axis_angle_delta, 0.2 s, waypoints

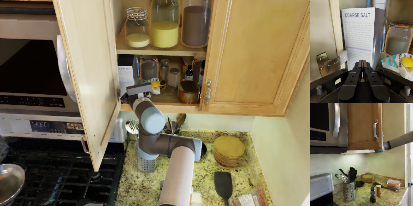R 736 165 577, 89 41 -21, 42 -91 0, 1. Camera -117 -5 1166, 80 7 -60, 8 -100 0

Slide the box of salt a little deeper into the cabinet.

position: 1.5 0.7 0.0; rotation: -0.14 -0.95 0.28 0.1; gripper: 0.0
